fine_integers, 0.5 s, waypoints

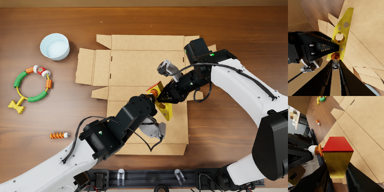R 269 -35 135, -19 68 -70, 65 -45 -62, 32. L 251 8 173, 65 -45 -61, -25 63 -73, 17. Camera 65 30 788, 30 0 -95, -1 -100 0
26877,-3495,13496,-21700,-9154,-1215,3195,25054,772,17339,-6822,23159,-9242,1700

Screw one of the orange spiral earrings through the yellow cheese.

26378,-3335,13699,-21756,-9152,-1132,1991,25233,768,17322,-5870,23248,-8759,256
